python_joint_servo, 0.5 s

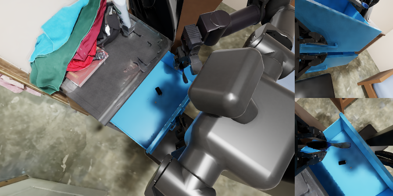R joints -12 -74 32 -147 28 10 90, 243 -226 15, 0 0 -100, 61 79 0, 36. L joints 3 49 -93 -131 -38 47 10, 74 -36 -141, 45 -62 -64, -82 0 -57, 30. Camera 135 201 835, 16 -21 -96, -79 -61 0
right.servo_j([-0.213, -1.299, 0.558, -2.567, 0.495, 0.168, 1.577])
right.gripper.move(0.036)
left.servo_j([0.058, 0.861, -1.621, -2.293, -0.667, 0.812, 0.176])
left.gripper.move(0.030)

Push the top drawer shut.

right.gripper.move(0.000)
left.servo_j([0.012, 0.862, -1.580, -2.301, -0.630, 0.794, 0.134])
